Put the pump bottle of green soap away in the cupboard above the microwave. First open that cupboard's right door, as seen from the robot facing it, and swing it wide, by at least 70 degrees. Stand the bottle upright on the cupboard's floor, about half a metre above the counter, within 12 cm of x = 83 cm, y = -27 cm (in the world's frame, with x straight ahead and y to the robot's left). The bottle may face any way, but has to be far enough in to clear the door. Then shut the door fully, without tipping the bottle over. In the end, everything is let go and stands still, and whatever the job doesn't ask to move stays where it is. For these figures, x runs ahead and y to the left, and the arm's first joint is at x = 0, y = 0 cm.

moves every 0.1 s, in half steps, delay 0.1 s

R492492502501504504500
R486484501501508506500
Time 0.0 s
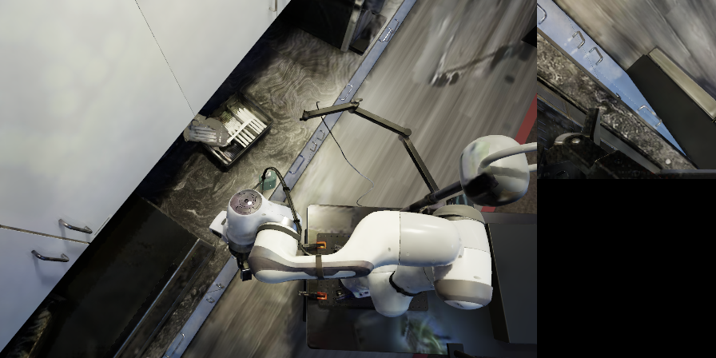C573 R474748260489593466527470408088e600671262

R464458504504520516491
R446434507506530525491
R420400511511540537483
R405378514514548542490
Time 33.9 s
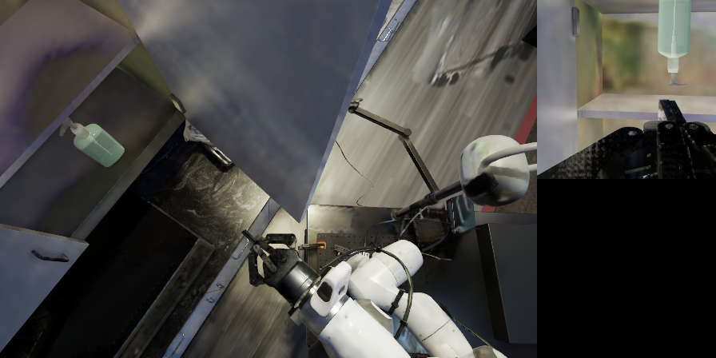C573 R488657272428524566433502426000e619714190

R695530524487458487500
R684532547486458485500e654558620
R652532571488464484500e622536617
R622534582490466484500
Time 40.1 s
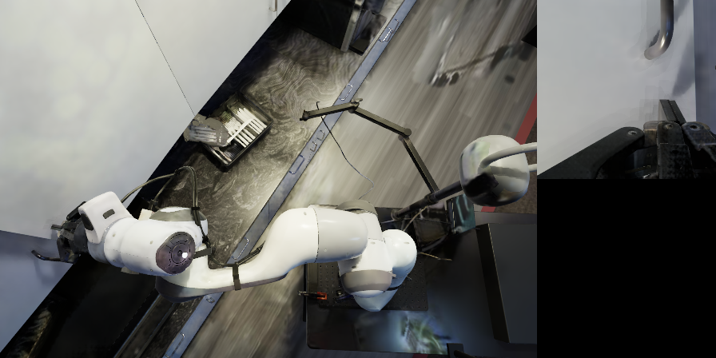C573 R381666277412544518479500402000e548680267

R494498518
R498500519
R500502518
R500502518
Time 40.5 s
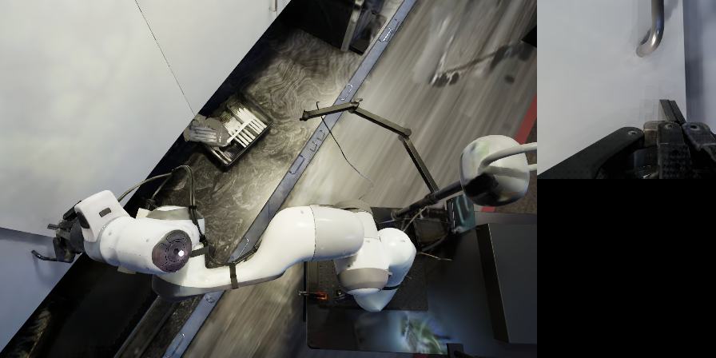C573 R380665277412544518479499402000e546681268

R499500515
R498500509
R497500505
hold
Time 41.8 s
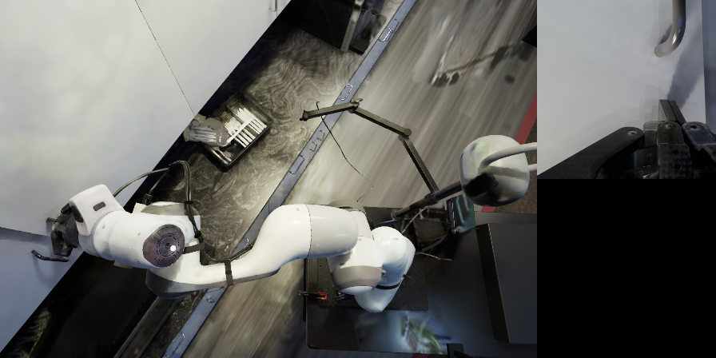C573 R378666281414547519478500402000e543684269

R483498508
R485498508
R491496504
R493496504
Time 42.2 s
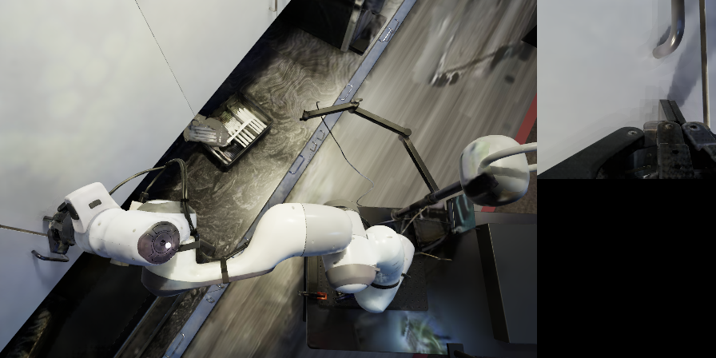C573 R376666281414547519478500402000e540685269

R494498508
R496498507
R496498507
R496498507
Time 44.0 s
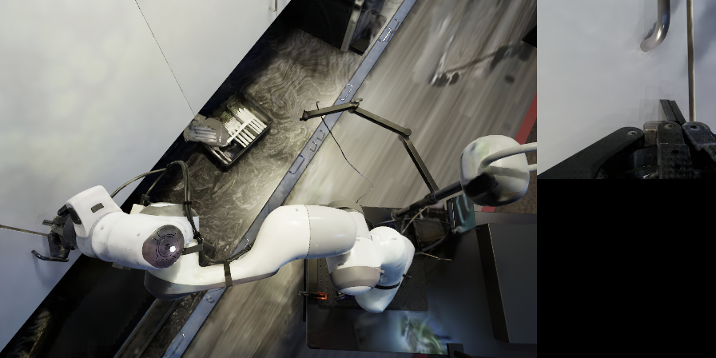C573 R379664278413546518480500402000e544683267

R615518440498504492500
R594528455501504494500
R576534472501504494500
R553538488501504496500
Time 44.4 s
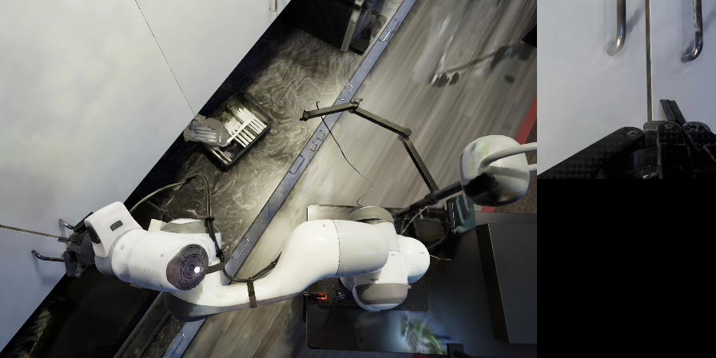C573 R391661269414548517480500402000e556676261

R536536496
R524532498
R520528497
R519524495
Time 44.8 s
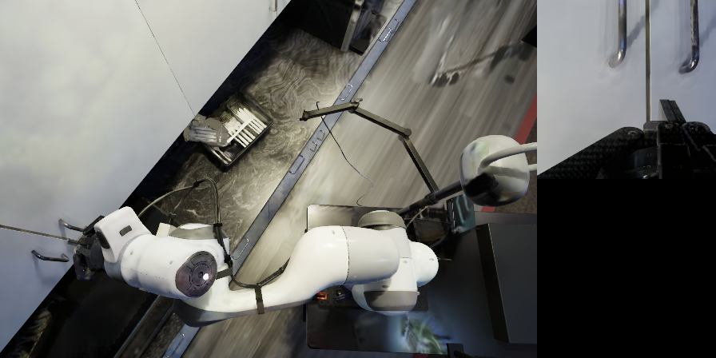C573 R394663269414548519479500402000e560674259

R519524493
R515528492
R508528492
R501524496
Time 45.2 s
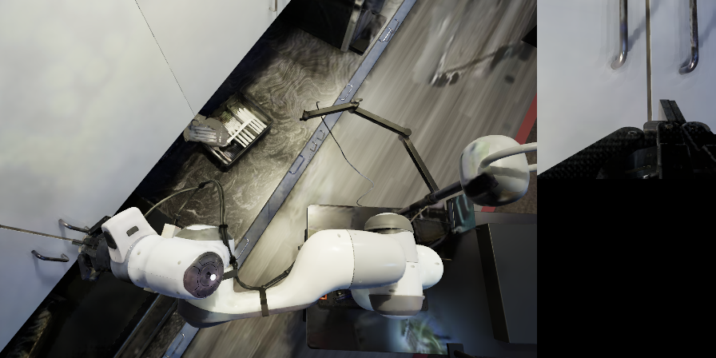C573 R397664268414548519478500402000e563673257

R498514500
R494504501
R494498501
R496494499
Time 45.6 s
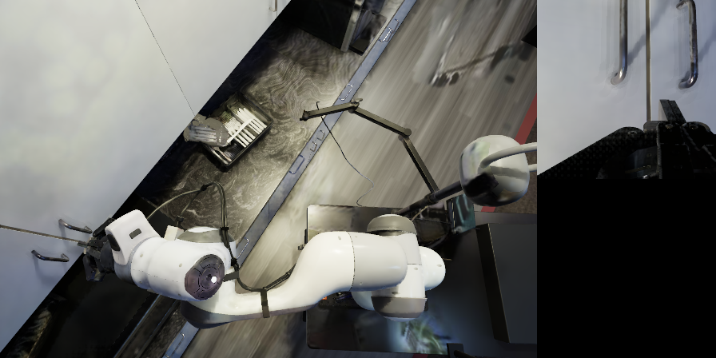C573 R397666268415549519478501402000e564673256

R496494499
R496494499
R496494499
R496494499
R496496499
R496498499
R496500499
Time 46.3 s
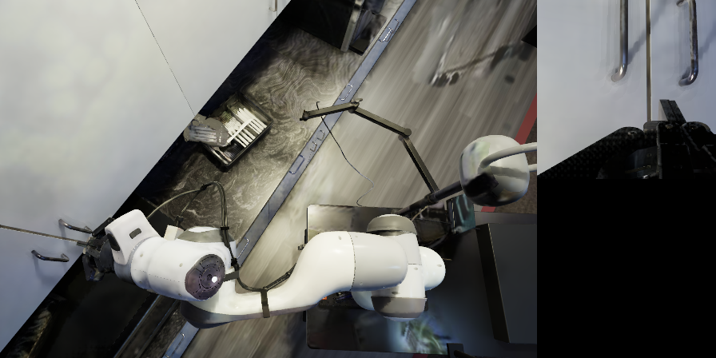C573 R397665268415549519478500402000e564673256

R496502499
R496502499
R497502497
hold
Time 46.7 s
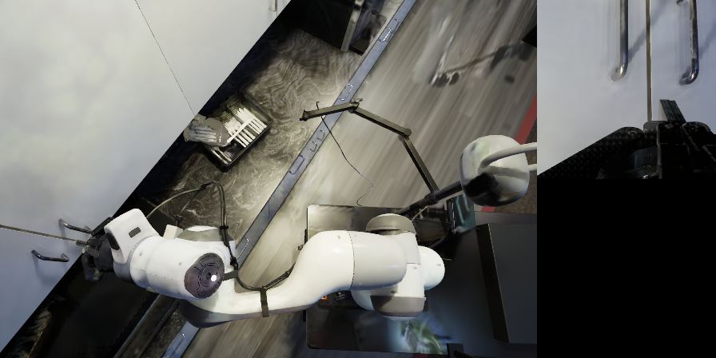C573 R397666268415549519478500402000e564673257

hold
hold
hold
hold
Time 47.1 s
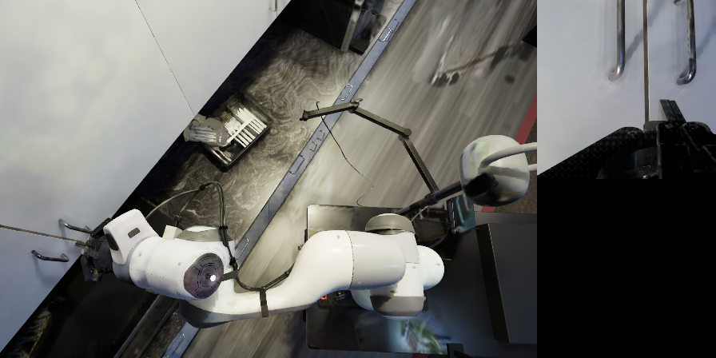C573 R396665268415549518479500402000e563673257

hold
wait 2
R501500504500502500540
R501500504500502500540
R501500504500502500540
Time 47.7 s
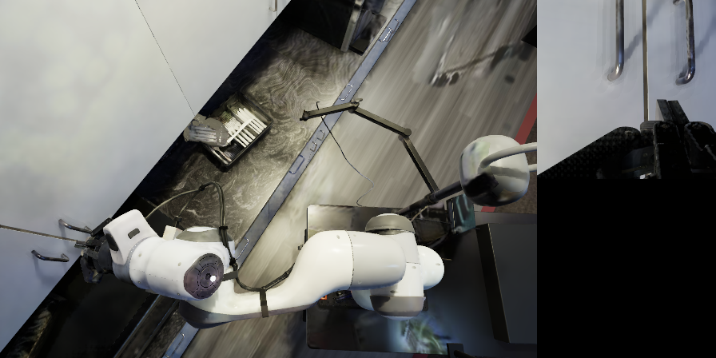C573 R396665268415549518479500402013e563673257

R501500504500502500540
R501500504500502500540
R500500502500500500540
R500500502500500500539
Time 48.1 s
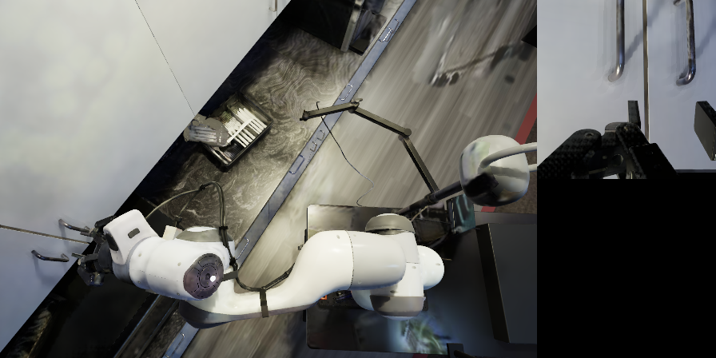C573 R397666268415549519479500402051e563673257

R500500502500500500530
R500500500500500500520
R500500500500500500511
hold
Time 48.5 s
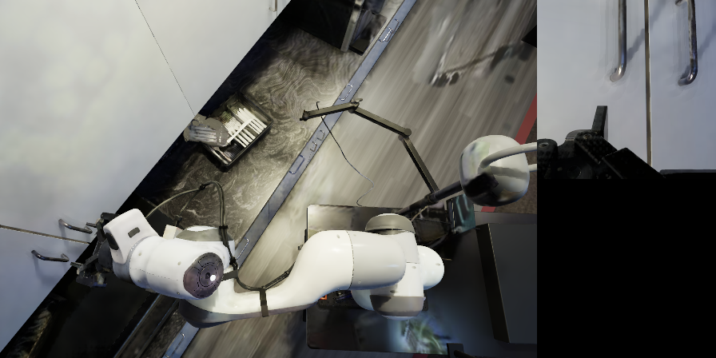C573 R397666268415549519478500402080e563673257

hold
hold
hold
hold
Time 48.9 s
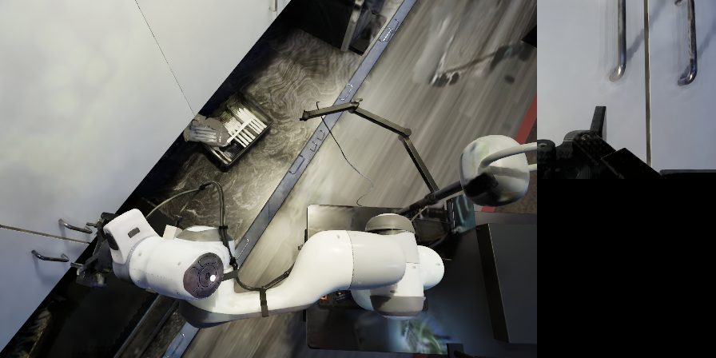C573 R397666268415549519478500402080e563673257

hold
hold
hold
hold
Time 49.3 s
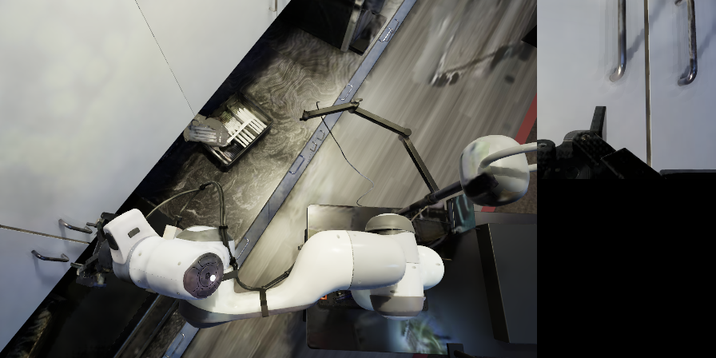C573 R397666268415549519478500402080e563673257

hold
hold
hold
hold
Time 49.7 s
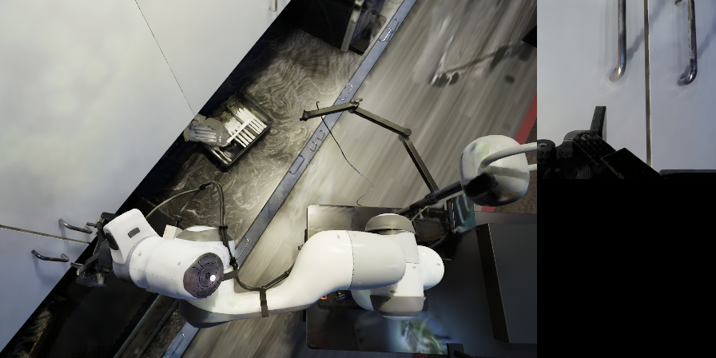C573 R397666268415549519478500402080e563673257

done
